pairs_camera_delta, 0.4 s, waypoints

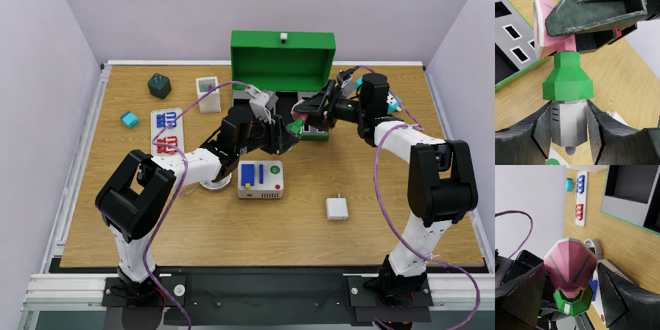R 144 -142 974, -84 -28 46, 34 37 86, 55. L 113 -75 959, 82 -35 46, 57 32 -76, 34. Camera 947, 0 -49 -87

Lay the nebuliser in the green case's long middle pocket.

R: position x=+0 y=+0 z=+0 grip=+24 | L: position x=-1 y=+0 z=+1 rotation rx=+0.0 ry=-0.4 rz=+0.3 grip=-34
